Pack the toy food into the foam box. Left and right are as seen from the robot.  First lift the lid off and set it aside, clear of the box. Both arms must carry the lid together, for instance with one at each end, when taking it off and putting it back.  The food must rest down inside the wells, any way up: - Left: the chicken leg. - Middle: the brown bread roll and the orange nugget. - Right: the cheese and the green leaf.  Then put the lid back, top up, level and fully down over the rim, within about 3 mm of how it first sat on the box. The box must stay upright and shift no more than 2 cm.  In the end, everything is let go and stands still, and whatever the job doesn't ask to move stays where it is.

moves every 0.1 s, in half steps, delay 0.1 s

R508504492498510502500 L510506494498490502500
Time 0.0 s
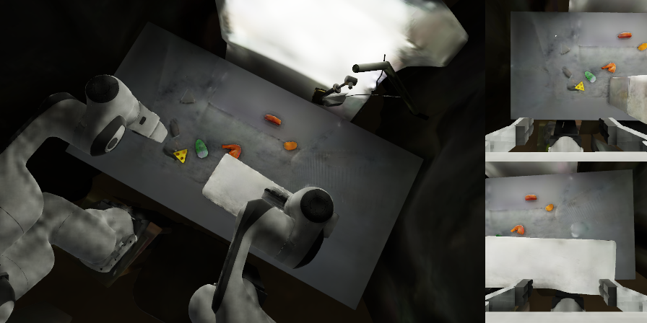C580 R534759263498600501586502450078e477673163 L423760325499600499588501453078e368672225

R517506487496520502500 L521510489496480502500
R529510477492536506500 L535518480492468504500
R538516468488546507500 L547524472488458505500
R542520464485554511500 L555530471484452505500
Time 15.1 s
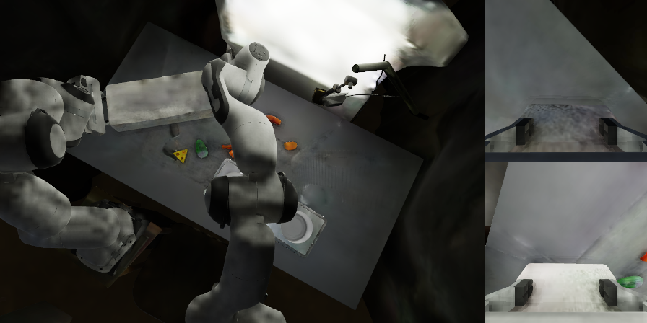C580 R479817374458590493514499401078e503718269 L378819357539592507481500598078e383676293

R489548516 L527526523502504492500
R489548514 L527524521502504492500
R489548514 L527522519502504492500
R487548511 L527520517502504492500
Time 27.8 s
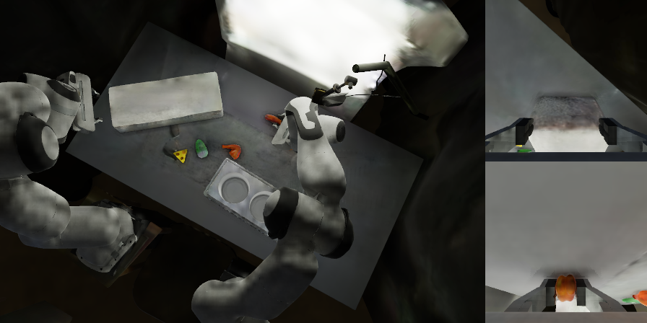C580 R530833352438571533453500412021e536714255 L372812357541591507484500599078e380673288

hold
R498498498
hold
hold
hold
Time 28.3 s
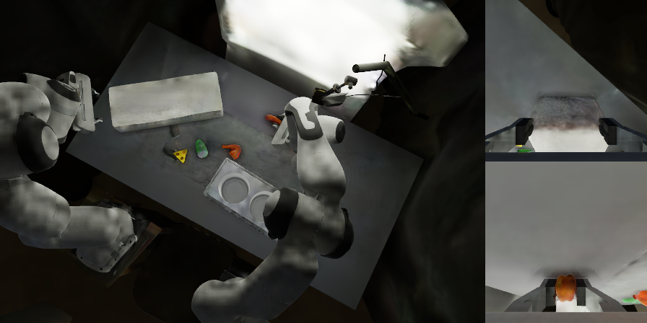C580 R530833351438571534453500412021e536714254 L372812357541591507484500599078e380673288

hold
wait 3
R500474500 L512488495500508502485
R500450498 L527478489498516506485
R495430478496494496500 L543464484500522510500
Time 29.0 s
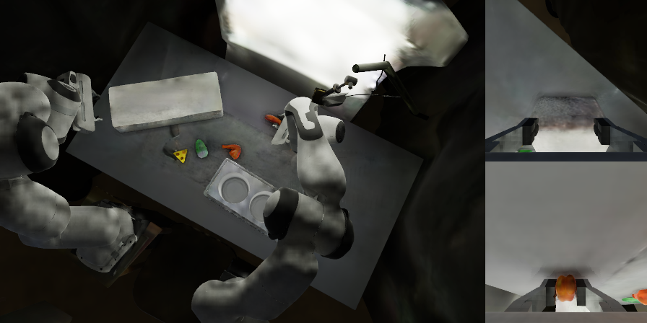C580 R530832351438571534453500412021e535713254 L373811357541591506485500599060e380673287

R492416460494488494500 L555454478499526512508
R488426451492486494500 L551454478502522510500
R487432431488478489500 L557454473501526512500
R488440417487472485500 L563454469503528514500
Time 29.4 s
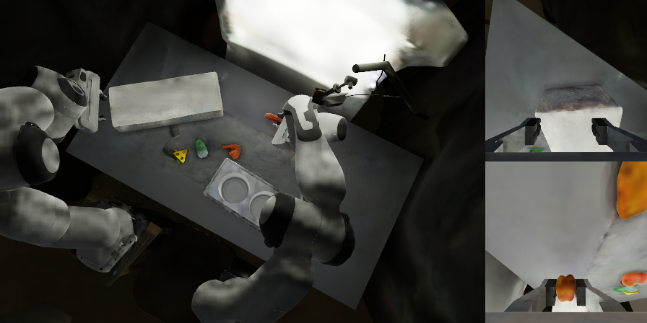C580 R529820348439573531457503410021e532703250 L380806355536593499500501600061e383670281

R488444409485470481500 L574458465503532516500
R488444407485470479500 L582460464505534516500
R486442407487470477500 L586468462507536516500
R486440409487468477500 L586476462509536516500
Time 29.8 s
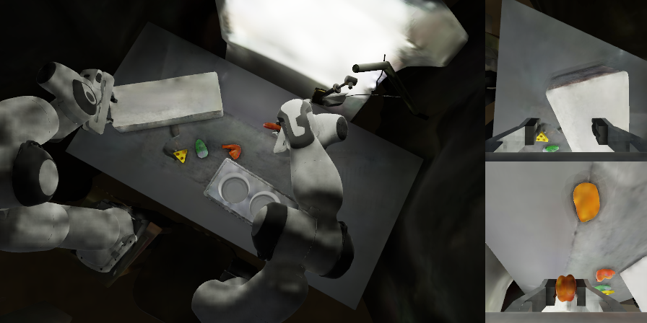C580 R527813337443580520470503405021e527693244 L392801350528596493518502598061e384668273

R484440409487468477500 L584486462509536518500
R486440409489468477500 L582494464511536519500
R488440409491468478500 L582504466513536519500
R488440409491468476500 L582510468513536517500
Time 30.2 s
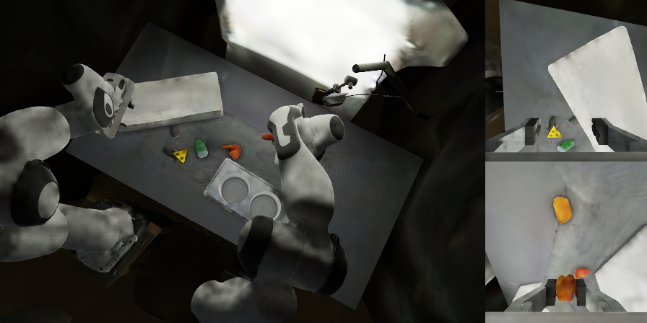C580 R525805326450586510484502401021e520684236 L405799344519598490536502593061e387667267

R488440409493468476500 L581518470513536517500
R488438411495468476500 L579524472513536515500
R488440411497466478500 L579530474515536515500
R490440409497466478500 L579536476515536513500
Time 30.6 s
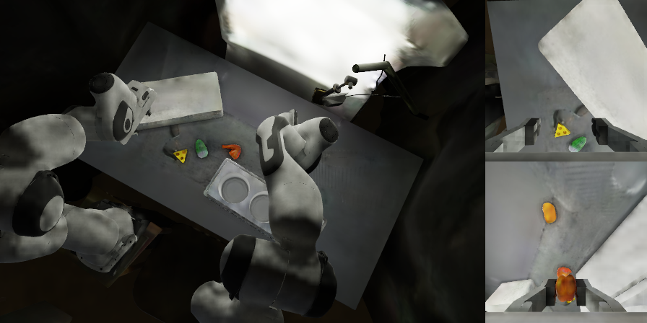C580 R523798315460592502498501400021e512676227 L417802339509599492553502585061e390667267

R490444407497466478500 L581542476515536513500
R490446405499466478500 L583544476513536513500
R488452403501466478500 L585546476514536511500
R486456403501464478500 L587546478514536509500
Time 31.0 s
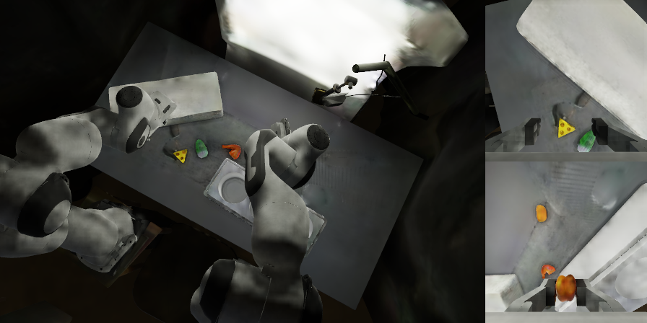C580 R522792305469595498511501401021e504670218 L427806335501600497567502574061e393668269

R487462401503464476500 L589546478516536507500
R487468401503466476500 L591546478516536507500
R487478401507466476500 L595544480514536505500
R488486403509466476500 L597544482514534505500
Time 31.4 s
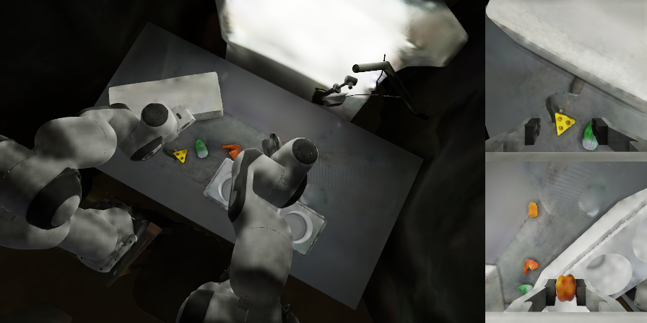C580 R519787290481598494528500404021e494667204 L439811329494600506582502558061e398670275

R491490432507474482500 L572536495508524500500
R493496438507476482500 L568536497508520500500
R492498446507476484500 L562534501508520498500
R492502450507476484500 L560532501508520498500
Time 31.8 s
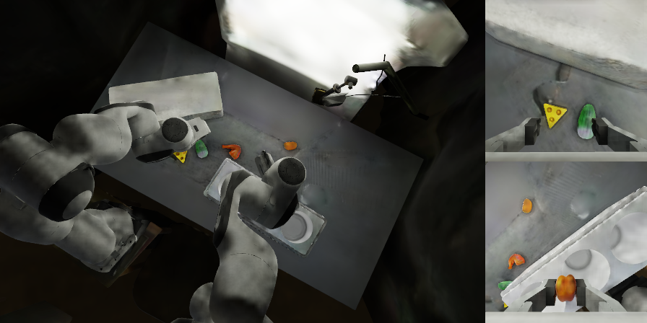C580 R518788279490599496538500407021e487666194 L448815326492599512589501546061e403672279

R494502464507480488500 L550526502504514498500
R493502472506482490500 L546524502504512498500
R495502478504484492500 L542522502504512498500
R495502480504484492500 L540522504504512498500
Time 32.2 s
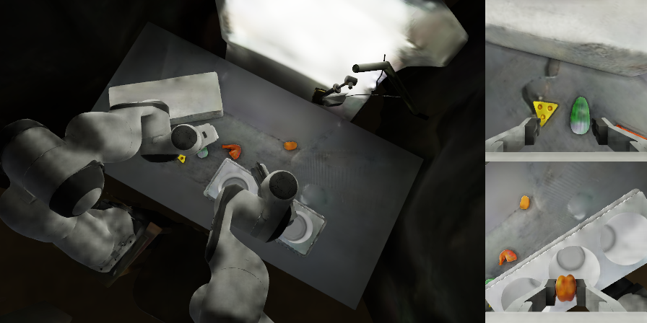C580 R517789273495600497543500410021e484666188 L453817324492598516592501539061e407674281

R495502482504486492500 L538520502504510498500
R495502486504486492500 L536520502502508498500
R495500488504486494500 L534520502502508498500
R495500488502486494500 L532520503502508498500
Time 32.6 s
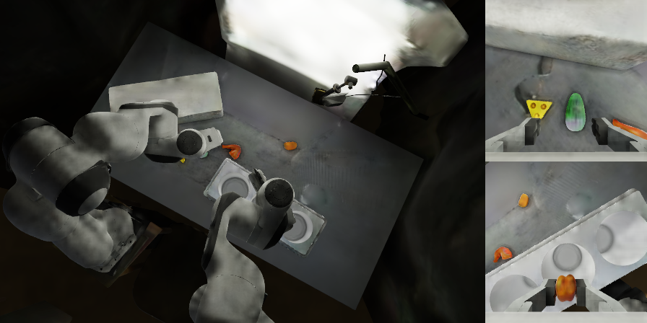C580 R517790270497600499547500412021e482667186 L457819323492598518594501535061e409675282

R494500490502488494500 L530518503502508498500
R496498496502490496500 L526516505
R496496500502490496500 L522514507
R496494504502492498500 L518512507
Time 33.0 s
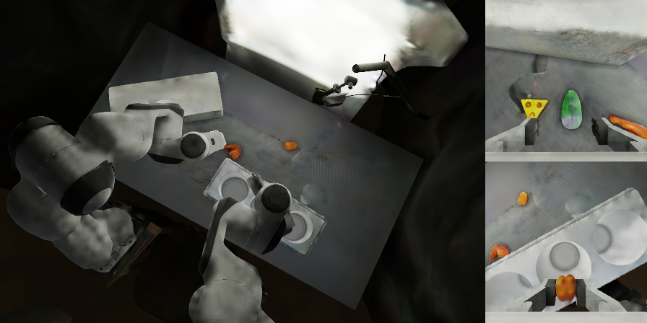C580 R517791268499600499549500413021e481667184 L458820323492598520595501532061e411676282

R498494506502492498500 L516510509
R498494508502492498500 L514510507
R498494508500492498500 L514510507
R496494508500494500500 L514510507
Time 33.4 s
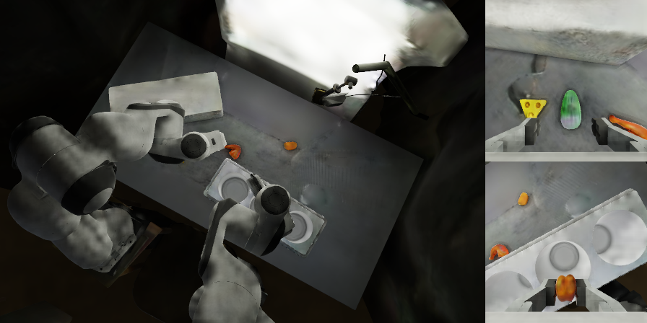C580 R517791268500600500549500413021e481667183 L459820323492598520595501531061e411676282

R496494508500494500500 L514510507
R496494508500494500500 L514510507
R496494508500494500500 L514510505
R496494508500494500500 L512508503
R498494508 L508506502
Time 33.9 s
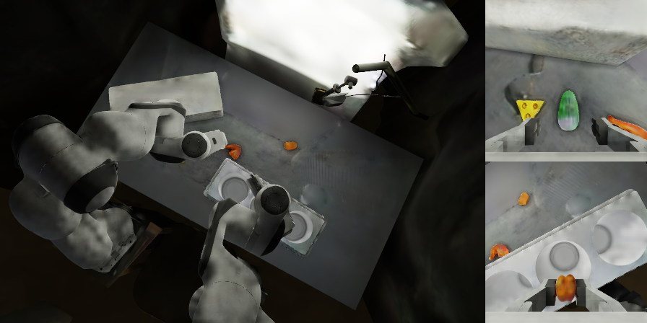C580 R516791268500600500550500413021e481667183 L460821323493598520595501531061e412676283

R500496506 L504502500
R502496506
R502496504
R502496504
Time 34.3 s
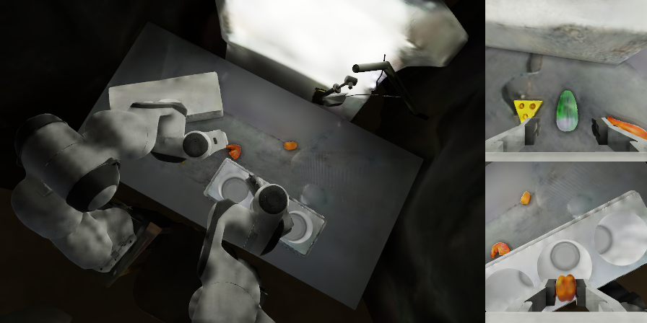C580 R516791268500600500551500414021e481667183 L460821324493598520595501531061e413677284

R502496504
R504498504
R504498504
R504498504
R502498504
R502498504
R502498504
R502498504
R502498504
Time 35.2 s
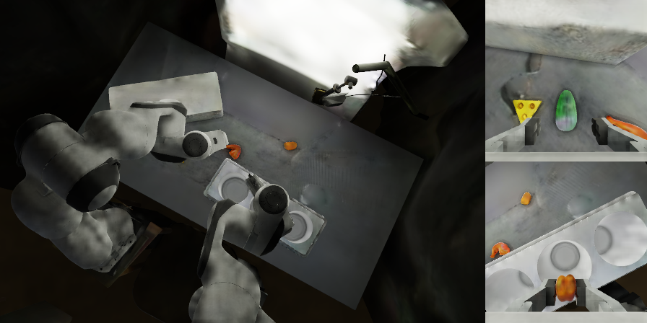C580 R516790268500600500551500414021e481667183 L460821324493598520595500531061e413677284

R500498504
hold
hold
hold
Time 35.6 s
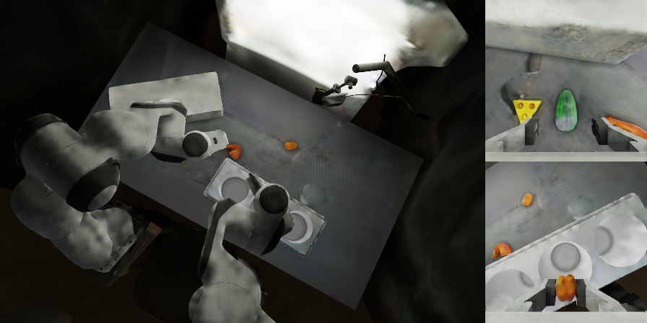C580 R516790269500600501552501414021e481667184 L460821324493598520595500531061e413677284

hold
R500530506 L504524500
R502560510 L508550500500502500500
R503580512 L508568498
R504590510 L508576500
R502586506 L506572502
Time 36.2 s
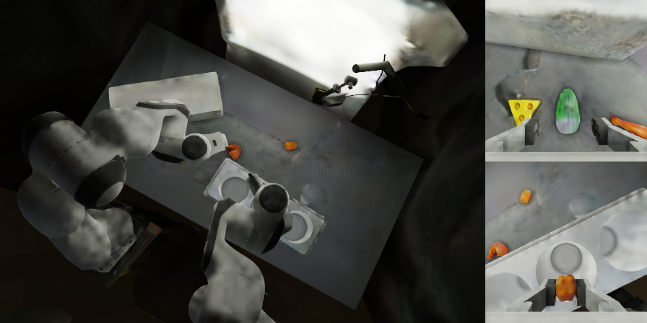C580 R516797270500600500553500415021e485666190 L460827322494598520595500530061e417680286

R502562506 L508552504
R500550506 L510532508
R500540506 L512516511
R500534506502504496500 L510506510
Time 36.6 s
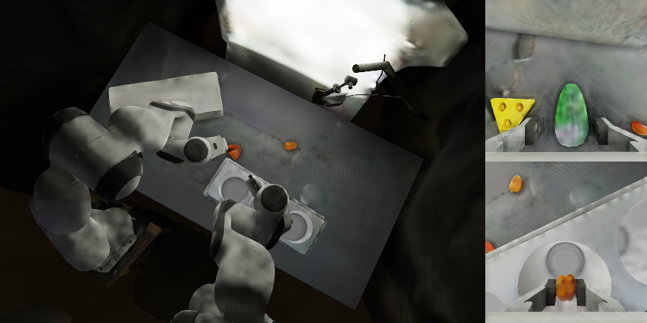C580 R517804269499600499553500415021e491666200 L460833322493598519595501531061e422684289

R500532506502506498500 L510504508
R498530506502506498500 L508502508
R498528506504506498500 L508504506
R498528506504506498500 L508504506
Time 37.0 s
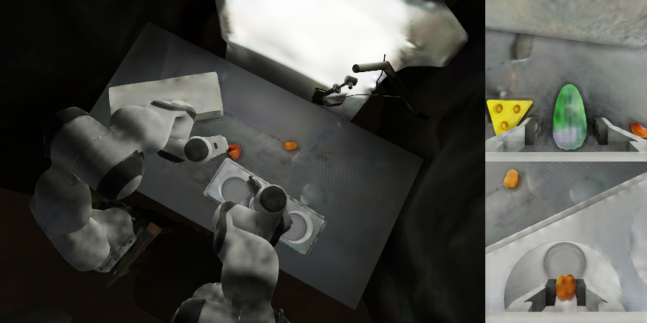C580 R517808269499600499554499416021e494666205 L460833322493598519595500531061e423685290

R498526506504506498500 L506504506
R498520504502506498500 L506504506
R496514506502506498500 L506504506
R496510506504506500514 L508504504
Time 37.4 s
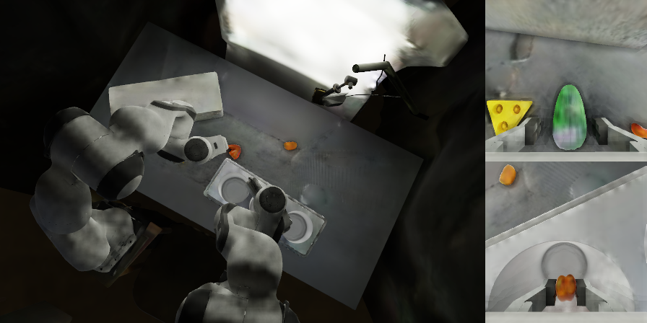C580 R517811269500600498554499416021e496667208 L460833322493598519595500531061e423685290

R496506508504506500514 L508504504
R498504508504506500510 L508504504
R498504508504506498500 L506504504
R498504506504506498500 L504504504
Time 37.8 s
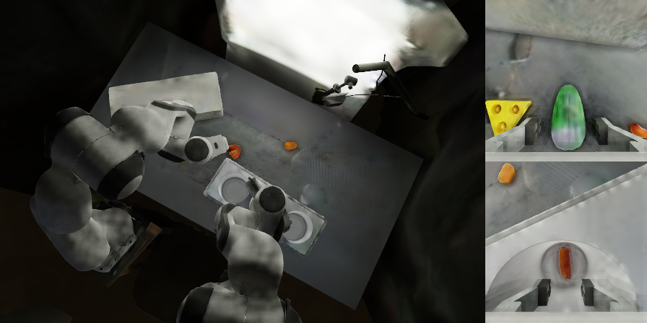C580 R517811269500600498554499416034e497667209 L460833323494598519595500530061e423685290

R496504506504506500500 L504502504
R496504506504506500500 L504502504
R496504506504506500500 L504502504
R496504506504506500500 L504502504
R496504506504506500500 L504502504
R496504506504506500500 L504502504
R496506504504506500500 L504504502
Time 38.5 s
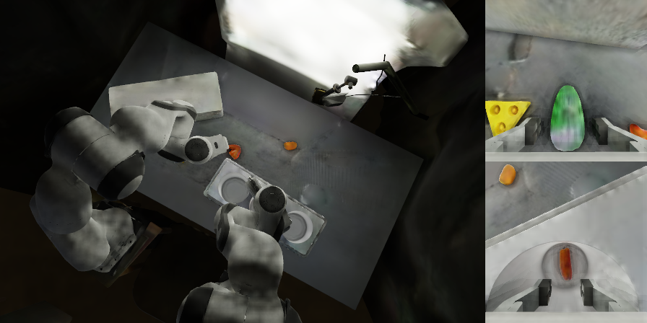C580 R517811269500600499554500416034e497667209 L461833323494598520595500530061e423685290

R498504502
hold
hold
hold
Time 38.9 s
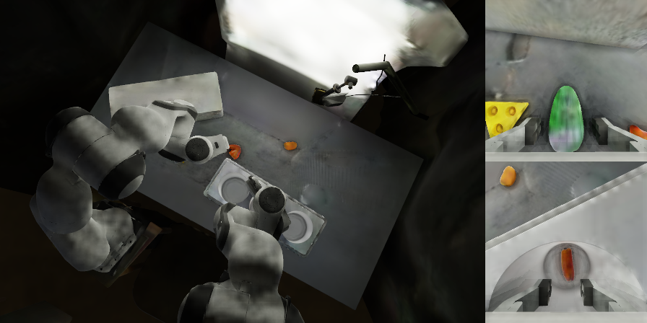C580 R516812270499600500552500415034e497667210 L461834323494598520595500530061e423685290

hold
hold
L500498500500500500495
L500498500500500500495
L498498500500500500491
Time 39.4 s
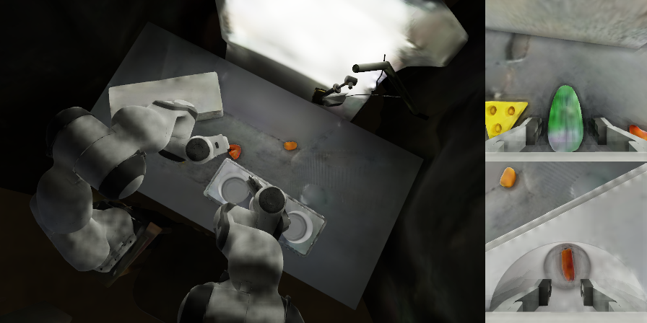C580 R516812270499600501552501414034e497667210 L461834323494598520595500530049e423686290

L498498500500500500491
L498498500500500500491
L500498500500500500491
L500498500500500500491
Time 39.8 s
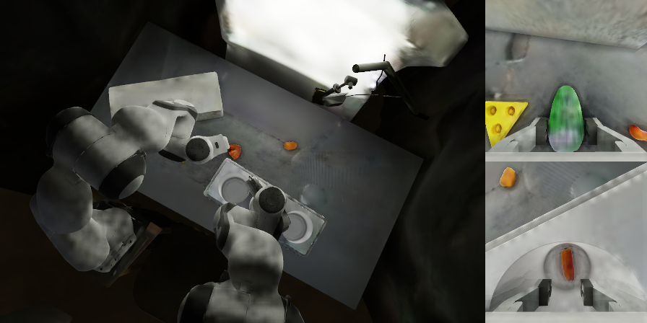C580 R516812270500600500552501414034e497667210 L461834323494598520595500530038e423686290

L500498500500500500491
L500498500500500500495
L500498500500500500495
L500498500500500500495
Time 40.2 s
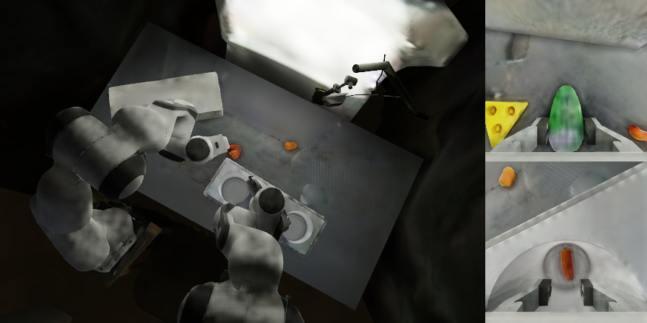C580 R516812270500600500552501414034e497667210 L461834323494598520595500530038e423686290

L500498500500500500506
hold
hold
R498482496 L500474500
R498466492 L500450500
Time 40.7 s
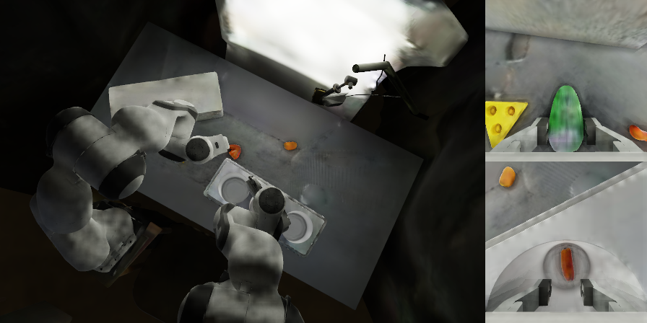C580 R516812270499600501551501414034e496667208 L461834323494598520595500531038e422685289

R498418490 L498406500498500500500
R499376486 L490368498496502500500
R515380485498496498500 L478356495496502502500
R531398481500498498500 L468356491496502502500
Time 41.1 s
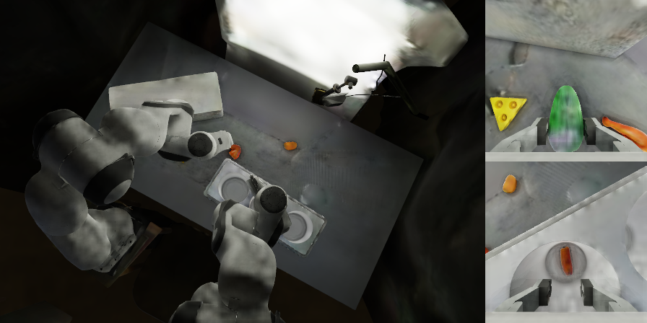C580 R517802269499600500549500413034e490666200 L466821325497598518595497532038e415679284

R545428476500500502500 L463368486496502504500
R539460476 L463404482496504506500
R547478472496500506500 L477416471494504506500
R555484473494502506500 L494422460492504506500
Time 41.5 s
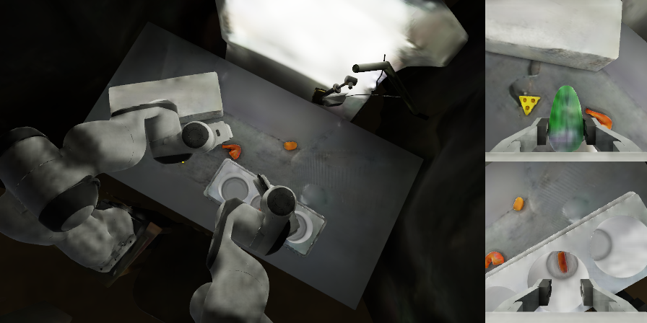C580 R523794268500600501546501411034e484666189 L465805324497599517594497533038e404671273

R557486475494502506500 L502428458492504504500
R571482473494504506500 L516434449492504504500
R583478476494504508500 L529442441492502502500
R593476476494506508540 L543456432490502502500
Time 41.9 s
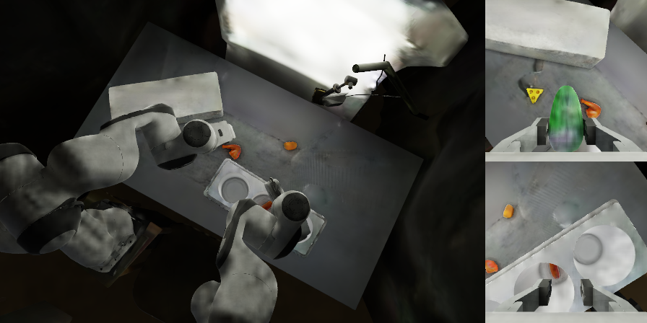C580 R532793264499600500541501409034e484666189 L469796319498599513594497534038e400668265

R599476477494506510540 L553466426488502501500
R599480477494506510531 L559476427488502501500
R599482477494506510509 L563484429488502501500
R601484477492506510500 L565492429488500503500
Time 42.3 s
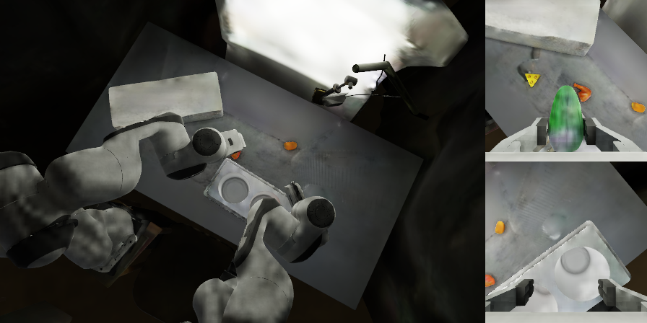C580 R545790260497600501534502406076e487666190 L478791309500600509594497533038e399667261

R601484477491506512500 L567498429488498503500
R603486477491506512500 L571504429486496503500
R603486477493506512500 L573508429486496501500
R603486477493506512500 L575508429484496501500
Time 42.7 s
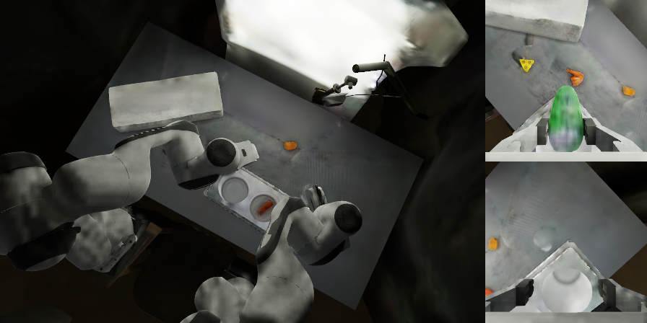C580 R559788256494600500527502404076e492666193 L489790299502600506594497534038e402668261

R603486475493506512500 L575508429484496501500
R605486475491506512500 L575508429484496503500
R605486473491506512500 L575506429486496503500
R607486473493506512500 L575506427486496503500
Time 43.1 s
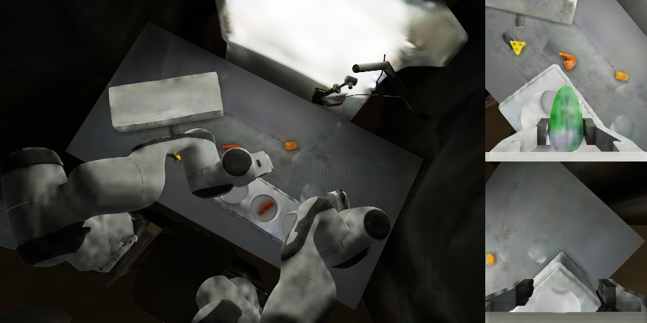C580 R570787254491600500521502402076e498666196 L499790291503600501594497535038e407669263

R607486473493506512500 L575506427486496501500
R607486473493506512500 L575506427486496501500
R607486473493506512500 L575508427484494501500
R607486473493506512500 L575508427484494503500
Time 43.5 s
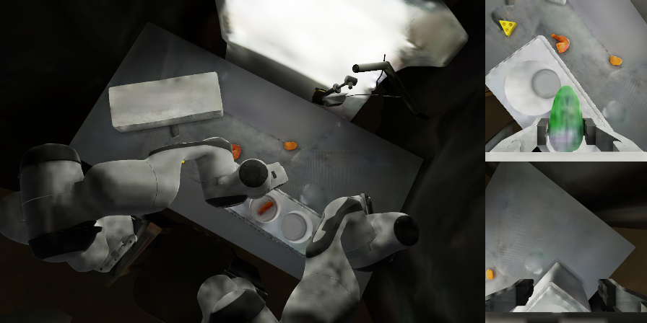C580 R584785250488599500514502401076e506667200 L510790281505600497593496536038e413672265

R607486471495506512500 L577506427484496503500
R579488480496502510500 L577506429486496503500
R551492486496498510500 L579506428486496503500
R524494495498494508500 L577506427486496503500
